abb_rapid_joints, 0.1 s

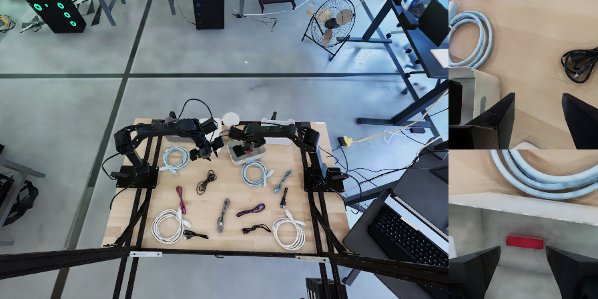R joints -21 121 86 -56 10 41, 173 -109 32, 15 -7 -99, -45 88 -13, 60. L joints 25 97 71 -45 28 93, 76 86 134, -32 -44 -84, -33 88 -34, 38. Camera -301 17 1027, 43 1 -90, 2 -100 -1
T_ROB_R: MoveAbsJ [-20.8,121.0,86.4,-55.7,9.6,40.5], vmax, fine, tool0;
T_ROB_R: g_MoveTo 60.3;
T_ROB_L: MoveAbsJ [24.9,97.0,71.3,-45.2,28.3,93.3], vmax, fine, tool0;
T_ROB_L: g_MoveTo 38.0;

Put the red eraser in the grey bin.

T_ROB_R: MoveAbsJ [-20.8,120.0,86.8,-56.8,9.6,40.4], vmax, fine, tool0;
T_ROB_R: g_MoveTo 62.3;
T_ROB_L: MoveAbsJ [24.8,99.0,73.8,-46.1,28.1,93.3], vmax, fine, tool0;
T_ROB_L: g_MoveTo 37.7;
